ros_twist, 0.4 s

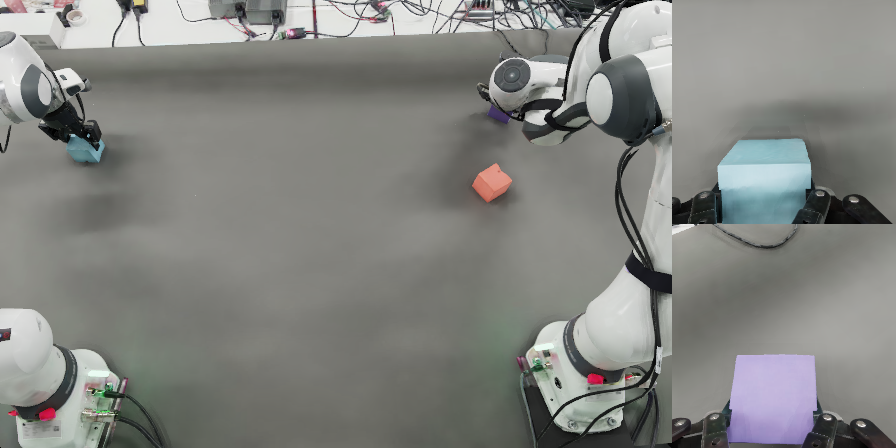R 674 -529 35, 47 -33 -82, -57 -82 0, 55. L 611 610 33, 0 0 -100, -10 -99 0, 55. Camera -161 -17 1033, 45 -2 -89, -6 -100 0

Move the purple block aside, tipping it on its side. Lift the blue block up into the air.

right_twist: {linear: {x: -0.002, y: 0.000, z: 0.024}, angular: {x: 0.00, y: 0.00, z: -0.01}}
right_gripper: {position: 0.014}
left_twist: {linear: {x: -0.004, y: -0.001, z: 0.029}, angular: {x: 0.00, y: 0.00, z: 0.00}}
left_gripper: {position: 0.014}
